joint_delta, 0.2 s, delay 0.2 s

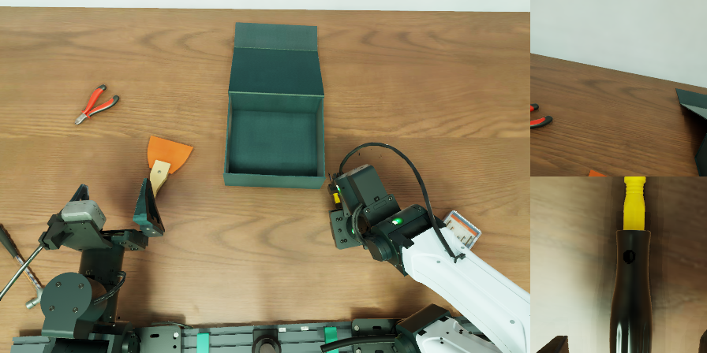R joints 28 73 32 -32 5 15, 216 -163 48, 25 4 -97, 19 -98 0, 50. L joints -7 0 2 -6 -5 -11, 241 238 199, 100 -1 -9, 0 -99 17, 99. Camera 63 29 785, 32 -4 -95, -3 -100 4

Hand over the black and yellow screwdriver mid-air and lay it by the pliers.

R501539468547499501498
